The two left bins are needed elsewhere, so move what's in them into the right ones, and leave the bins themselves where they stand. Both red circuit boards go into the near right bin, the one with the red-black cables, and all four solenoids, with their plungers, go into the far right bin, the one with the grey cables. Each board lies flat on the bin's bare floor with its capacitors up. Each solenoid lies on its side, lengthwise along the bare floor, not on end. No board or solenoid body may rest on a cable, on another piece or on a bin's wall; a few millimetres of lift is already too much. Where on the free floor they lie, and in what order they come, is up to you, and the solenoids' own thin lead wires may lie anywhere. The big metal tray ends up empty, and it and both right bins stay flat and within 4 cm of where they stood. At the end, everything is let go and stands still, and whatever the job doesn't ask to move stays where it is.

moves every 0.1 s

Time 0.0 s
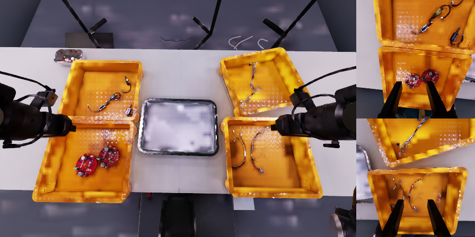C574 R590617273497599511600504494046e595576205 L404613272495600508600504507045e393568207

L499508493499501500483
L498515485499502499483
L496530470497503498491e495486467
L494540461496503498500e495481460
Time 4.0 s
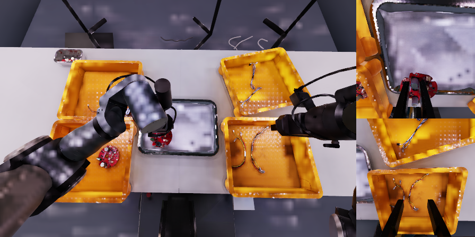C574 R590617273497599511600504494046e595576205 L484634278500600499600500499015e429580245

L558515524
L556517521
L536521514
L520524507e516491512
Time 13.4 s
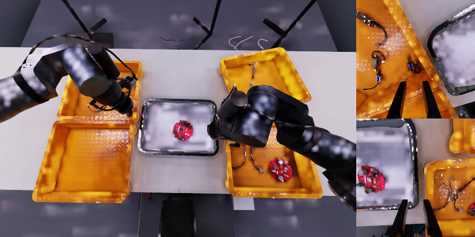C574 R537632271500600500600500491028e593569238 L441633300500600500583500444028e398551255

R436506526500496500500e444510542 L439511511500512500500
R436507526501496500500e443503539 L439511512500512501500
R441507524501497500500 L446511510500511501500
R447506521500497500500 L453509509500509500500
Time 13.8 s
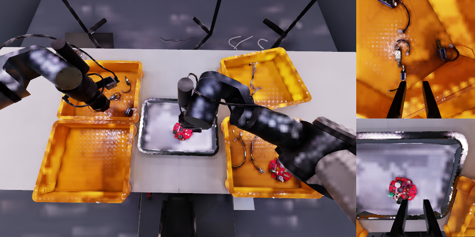C574 R513635282500600500600500496028e571572252 L418638304500600500571500429028e392548251

R462505515 L467506506500506500500
R473503510 L477503505500503500500
R488502505e490494509 L490501503
R495500502e499494506 L497500502
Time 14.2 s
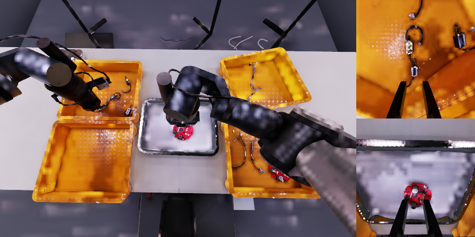C574 R504636285500600500600500497028e561571257 L409639306500600499567500426028e392548251

L501499501
hold
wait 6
R499508500 L500508501
R499516501 L501516501
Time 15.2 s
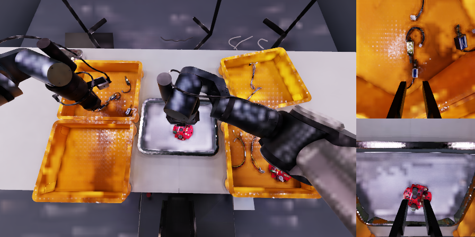C574 R503638286500600500600500497028e561570257 L410641307501600500568500426028e393549251

R499520500 L502521499
R499521499 L501522499
R499516498 L500517498
R500512498 L500512498
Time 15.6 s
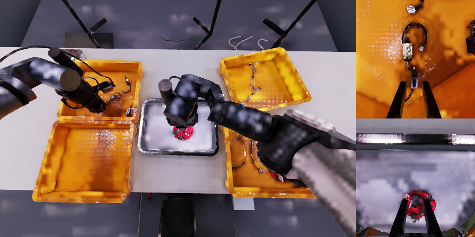C574 R503646286500600500600500497028e559572255 L410648307501600500568500427028e396553252

R500506499500499500472 L500507499500500501472
R500503499500499500472 L500504499500500501472
R499501499500500500485 L500502499500500500486
R500501499500500500486e502497503 L501502499500501500487
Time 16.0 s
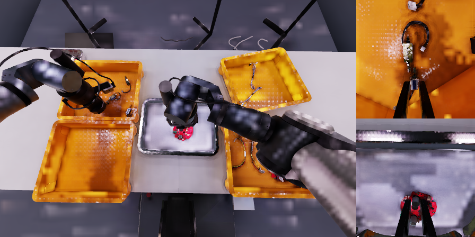C574 R503647286500600500600500497016e559572255 L410649307500600500568500427014e396553252

R500501499500500500486e502497503 L500502499500501500487
L500502499500500500487
L500502498
L500502498
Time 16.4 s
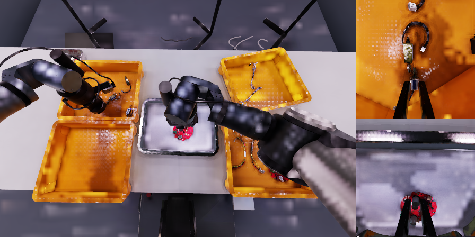C574 R503647286500600500600500497016e559571256 L410649307500600501568500427014e396553252

L500502498
L500502498
R501490499 L501492498
R502480499 L501483498
R519471499 L513472497500498500490
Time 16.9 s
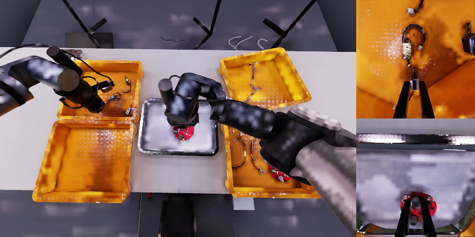C574 R505641285500600500600500498016e563570256 L411644306500600500569500427014e394551251

R537468497500501501490 L526467495500496500490
R555473494500503500490 L545472493500494500490
R561478492500503500490 L555478492500491500490
R566484491500504499490 L563483490500492500490
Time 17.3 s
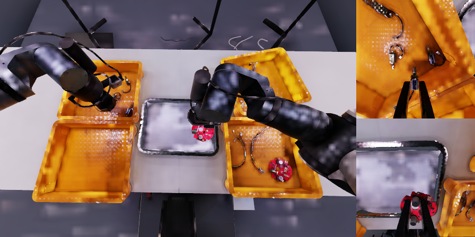C574 R527631283500600500600500494016e584565252 L430634302500600500578500437014e394549253

R567488491500503499490 L563485489500492500490
R567494491500503500490e556473473 L564490488500492500490e526523512
R567498491500503500490e551470468 L564495489500491500490e532527512
R569502491500503500490 L566499488500491499490
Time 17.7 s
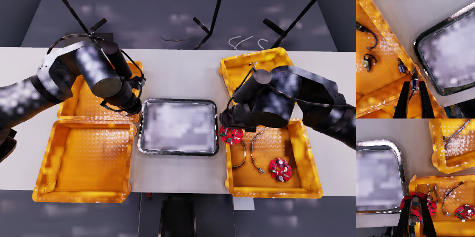C574 R555628279499600500599501490016e605554241 L456630297500600500586500449014e406557258

R568504490500504500490 L565500489500491500490
R569508490500504499490 L565506488500491500490
R567512490500503499490 L564511489500491500490
R568514490499504499490e517478471 L562515487500491500490
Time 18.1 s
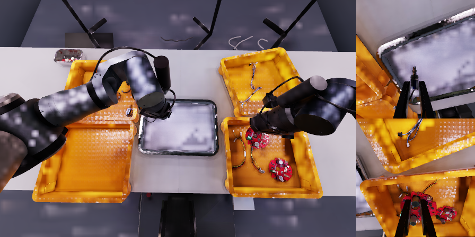C574 R582632275499600501599501486016e617542228 L482633292500600500593500463014e425566262

R568514490499504499490e513482475 L562515488500491500490
R563516491500504499490 L555519489500492500490
R559518491500504499490 L549521491500493500490
R537522493 L530523494500496501490
